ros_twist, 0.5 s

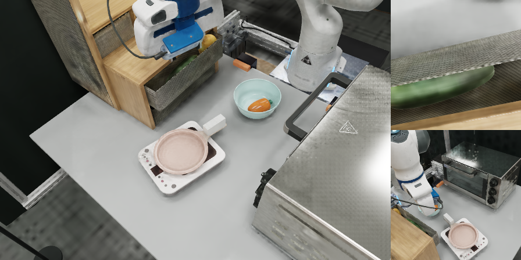R 413 -151 239, 0 1 -100, 95 -30 0, 54. Camera 828 285 715, -42 -44 -79, -64 76 -8

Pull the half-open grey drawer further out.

twist: {linear: {x: 0.004, y: -0.057, z: -0.020}, angular: {x: -0.01, y: 0.01, z: 0.52}}
gripper: {position: 0.048}
